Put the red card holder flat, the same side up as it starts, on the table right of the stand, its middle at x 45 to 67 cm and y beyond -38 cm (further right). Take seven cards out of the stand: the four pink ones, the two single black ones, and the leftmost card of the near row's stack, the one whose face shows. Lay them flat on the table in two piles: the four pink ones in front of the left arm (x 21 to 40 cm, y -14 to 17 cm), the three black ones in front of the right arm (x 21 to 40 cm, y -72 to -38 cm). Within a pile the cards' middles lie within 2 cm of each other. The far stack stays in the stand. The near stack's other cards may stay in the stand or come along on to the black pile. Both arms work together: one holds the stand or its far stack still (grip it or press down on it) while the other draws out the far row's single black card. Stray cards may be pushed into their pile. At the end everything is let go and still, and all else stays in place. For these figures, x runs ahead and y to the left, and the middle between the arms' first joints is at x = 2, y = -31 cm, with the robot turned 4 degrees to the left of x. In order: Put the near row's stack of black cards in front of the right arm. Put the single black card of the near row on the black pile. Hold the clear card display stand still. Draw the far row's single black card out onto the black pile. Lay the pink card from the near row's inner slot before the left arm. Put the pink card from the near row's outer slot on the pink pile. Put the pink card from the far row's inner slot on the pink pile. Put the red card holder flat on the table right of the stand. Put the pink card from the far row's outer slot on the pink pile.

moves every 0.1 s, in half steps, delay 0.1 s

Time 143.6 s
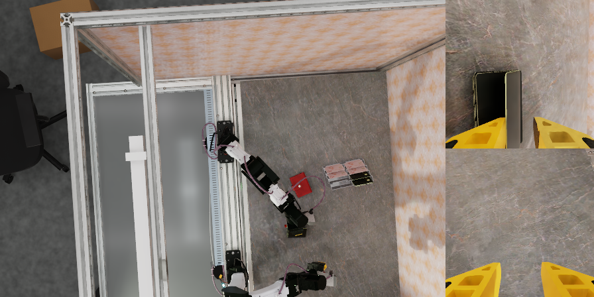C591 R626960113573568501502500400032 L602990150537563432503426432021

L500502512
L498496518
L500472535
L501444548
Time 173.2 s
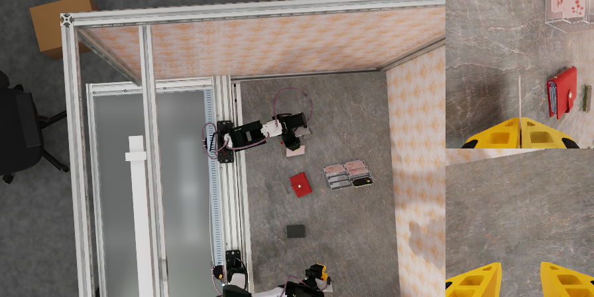C591 R626960113574559533522525406031 L599990246548563439515426435000

L510522499
L507512500501500498518
L504508498502500501518
L501508498501500503513
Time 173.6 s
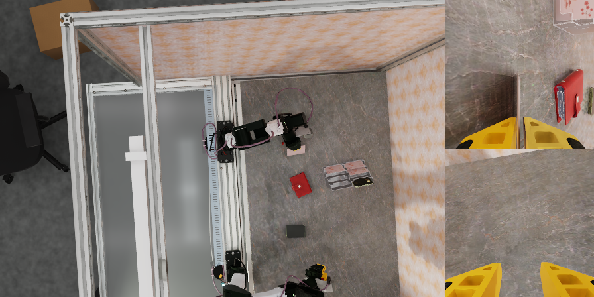C591 R626960113574559533522525406031 L600992247549563440514426434012

L501508498
L500502504
L498494511
L494472529
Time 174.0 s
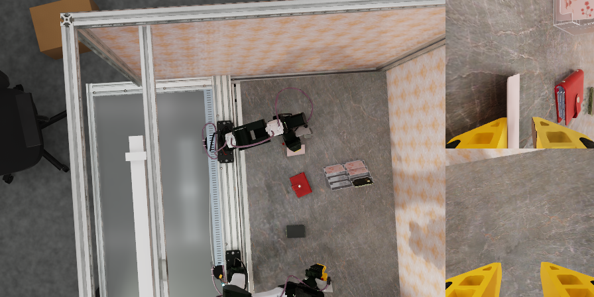C591 R626960113574559533522525406031 L600992247549563440514426434018

L490452546
L507424535503500502500
L515406509509502501500
L543412468521504504500
